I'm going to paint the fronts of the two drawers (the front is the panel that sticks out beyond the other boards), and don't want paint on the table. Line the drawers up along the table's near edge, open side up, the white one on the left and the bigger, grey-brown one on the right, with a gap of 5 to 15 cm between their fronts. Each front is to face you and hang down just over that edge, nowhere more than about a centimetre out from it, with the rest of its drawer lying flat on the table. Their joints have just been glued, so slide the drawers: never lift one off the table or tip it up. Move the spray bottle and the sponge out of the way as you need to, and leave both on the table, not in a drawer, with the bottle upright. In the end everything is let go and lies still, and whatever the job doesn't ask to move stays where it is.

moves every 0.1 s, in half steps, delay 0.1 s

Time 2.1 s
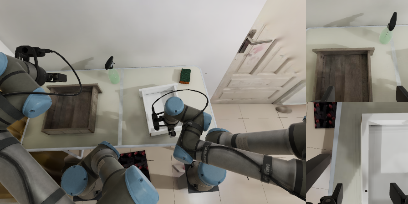C562 R520734334499600507482492598054 L393652359496587550600502503087

R500524502500500500492
R500522502
R500520502
R500520502
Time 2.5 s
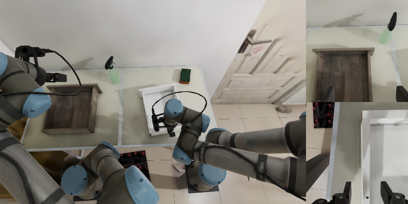C562 R519739335499600507482492598046 L393652359496587550600502503087

R500518502
R500516502
R500516502
R500514500
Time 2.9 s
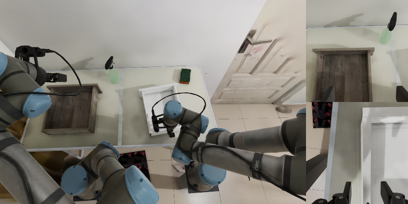C562 R519742335499600507482492598046 L393652359496587550600502503087

R500512500
R500510500
R500510502
R500510500
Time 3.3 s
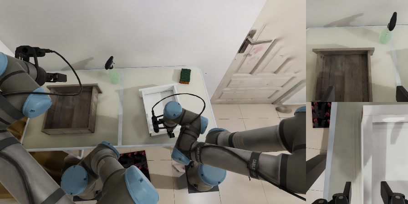C562 R519744335499600507482492598046 L393652359496587550600502503087

R500508500
R500508500
R500506502
R500506500
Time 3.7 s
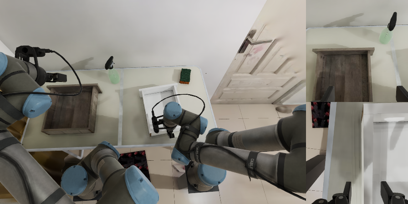C562 R519745335499600507482492598046 L393652359496587550600502503087

R500506500
R500506500
R500506500
R500506500
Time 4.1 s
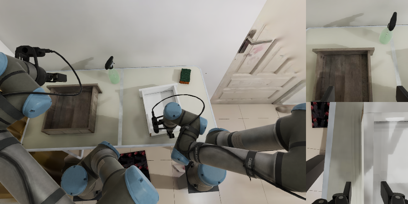C562 R519746335499600507482492598046 L393652359496587550600502503087

R500506500
R500506502
R500506500
R500506500
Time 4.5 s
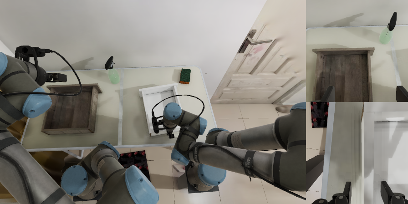C562 R519747335499600507482492598046 L393652359496587550600502503087

R500504500
hold
hold
hold
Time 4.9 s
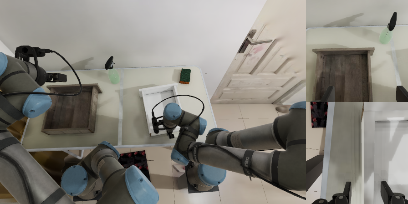C562 R519748335499600507482492598046 L393652359496587550600502503087

hold
R500500500500500500460
R500500500500500500460
R500500500500500500460
R500500500500500500473
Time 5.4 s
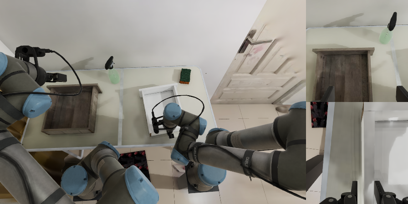C562 R519748336499600508482492598012 L393652359496587550600502503087

R500500500500500500488
R500500500500500500488
R500500500500500500488
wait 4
R500496500
R500492500498500500490
R502492502498496500490
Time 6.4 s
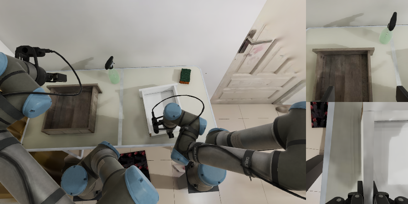C562 R520748335499600507482493598012 L393652359496587550600502503087

R499494506498494500490
R500498512500488500490
R499496516500484500490
R500496524500480500490
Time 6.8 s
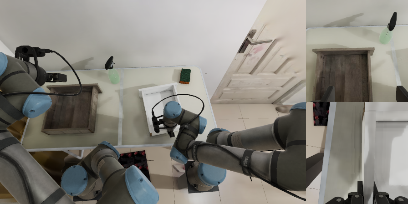C562 R520747337499600506476494597012 L393652359496587550600502503087

R501496531500478500490
R502498529500482500490
R502498529500484502490
R502498529500486502490
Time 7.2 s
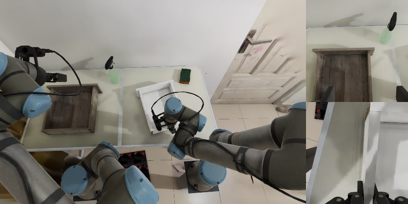C562 R521747342499600506465494593012 L393652359496587550600502503087

R503498533500484500490
R500498524502488500490
R500498524502488500490
R502498527500486500490
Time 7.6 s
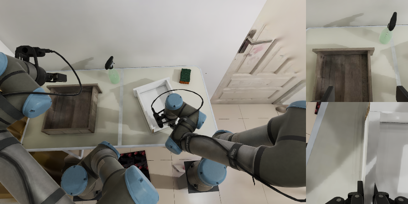C562 R521747346498600506457494590012 L393652359496587550600502503087

R505498535500484500490
R502498527500488500490
R500498524500488500490
R500498526500486500490
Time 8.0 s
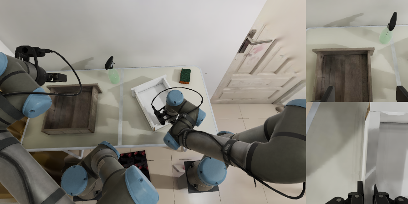C562 R522747351498600506449494586012 L393652359496587550600502503087

R503498533500484500490
R502498527500488502490
R502498527500488502490
R500498528500488500490
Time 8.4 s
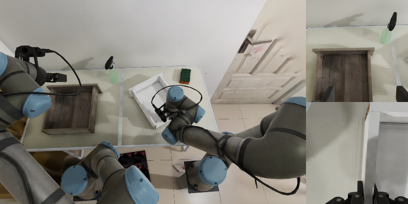C562 R523747356497600505442494581012 L393652359496587550600502503087

R501498535502484500490
R500498528500488500490
R502498527500488500490
R500496528500488500490
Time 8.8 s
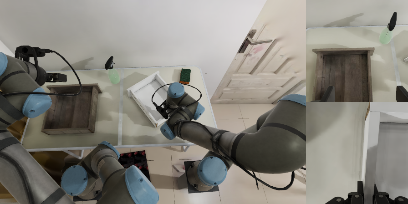C562 R523747362497600505436494576012 L393652359496587550600502503087

R503498533500484500490
R502498529500486500490
R502498529500488500490
R501498531500488500490
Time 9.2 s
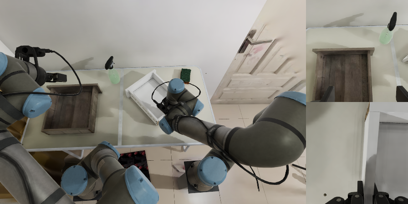C562 R524747367496600504429494570012 L393652359496587550600502503087

R501498535500486500490
R499498530502486500490
R500498528502486500490
R501498531500486500490
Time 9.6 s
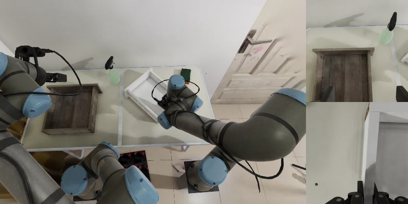C562 R525747372496600504423494564012 L393652359496587550600502503087

R501498535500486500490
R501500531500488502490
R499500530500488502490
R499498530500486500490
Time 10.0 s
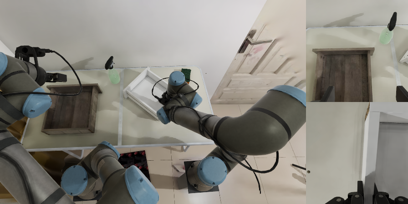C562 R525747378495600504418494558012 L393652359496587550600502503087

R499496534500486500490
R501498531500486500490
R501500531500488500490
R499498530500486500490
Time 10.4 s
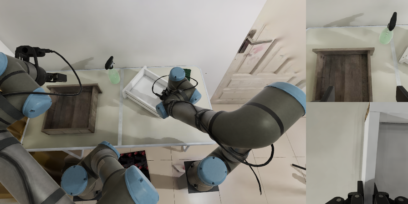C562 R525747383495600503414494550012 L393652359496587550600502503087

R501498535500486500490
R501498533500486500490
R501500531500488500490
R501498531500488500490
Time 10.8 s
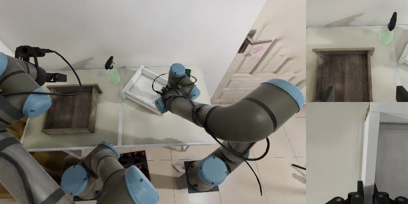C562 R525746389495600503410494543012 L393652359496587550600502503087

R501498533500486500490
R499498532500486500490
R499500532500486500490
R501500533500488500490
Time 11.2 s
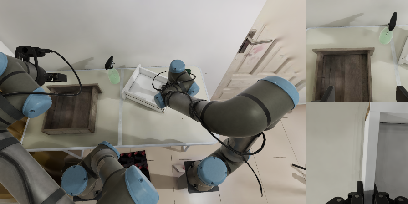C562 R526746395495600502406494535012 L393652359496587550600502503087

R503498535500486500490
R503498533500488500490
R501498533500488500490
R501500533500488500490
